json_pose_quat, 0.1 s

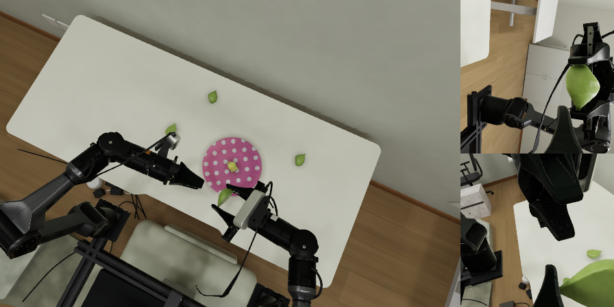R 239 -29 391, 6 96 -28, 97 -12 -23, 55. L 240 48 402, 8 -97 -24, 15 -22 96, 46. Camera 234 -54 1097, 16 8 -98, 46 -89 0
{"right": {"position": [0.239, -0.029, 0.391], "rotation": [0.460, -0.645, -0.475, -0.383], "gripper": 0.055}, "left": {"position": [0.240, 0.048, 0.402], "rotation": [0.618, 0.782, 0.082, -0.016], "gripper": 0.046}}

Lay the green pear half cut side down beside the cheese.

{"right": {"position": [0.225, -0.008, 0.425], "rotation": [0.488, -0.563, -0.505, -0.435], "gripper": 0.049}, "left": {"position": [0.228, 0.052, 0.429], "rotation": [0.663, 0.734, 0.135, -0.056], "gripper": 0.047}}
